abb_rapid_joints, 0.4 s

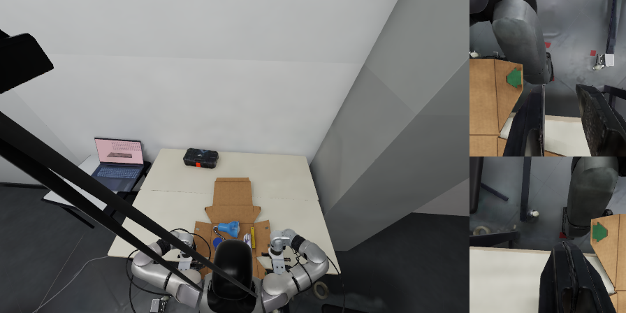R joints -81 -79 94 -12 1 -57 75, 124 -192 73, -46 -4 -89, -5 100 -3, 0. L joints -59 92 -73 -20 2 -55 -75, 96 202 72, -45 -2 -90, -6 100 1, 25. Camera -79 -15 1034, 69 4 -72, 5 -100 0
T_ROB_R: MoveAbsJ [-81.2,-78.7,94.2,-11.9,0.8,-57.4,74.8], vmax, fine, tool0;
T_ROB_R: g_MoveTo 0.0;
T_ROB_L: MoveAbsJ [-58.7,91.6,-73.1,-20.4,1.9,-55.3,-75.0], vmax, fine, tool0;
T_ROB_L: g_MoveTo 24.9;

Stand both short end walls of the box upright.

T_ROB_R: MoveAbsJ [-81.9,-84.1,88.2,-7.2,1.1,-61.7,65.2], vmax, fine, tool0;
T_ROB_R: g_MoveTo 30.0;
T_ROB_L: MoveAbsJ [-55.4,99.9,-64.5,-7.7,14.3,-73.9,-47.1], vmax, fine, tool0;
T_ROB_L: g_MoveTo 30.0;
